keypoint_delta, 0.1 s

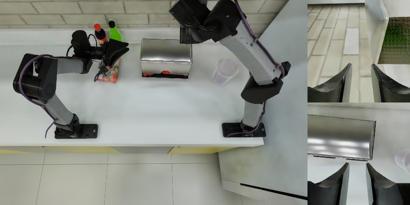R 123 554 455, -3 69 72, 100 -1 5, 26. L -131 687 500, 100 3 -6, -3 100 -1, 29. Camera 878, -1 94 33, 100 1 0

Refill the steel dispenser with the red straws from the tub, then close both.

done
